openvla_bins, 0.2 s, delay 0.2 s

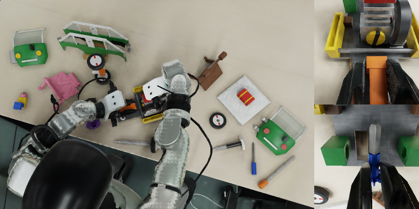R 57 -34 944, 9 31 95, -30 -90 32, 12. L -73 8 943, 83 -10 55, 29 91 -28, 22. Camera 928, 0 -30 -95

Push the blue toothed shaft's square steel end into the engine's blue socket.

126 131 128 138 126 129 0 128 128 128 128 128 128 0
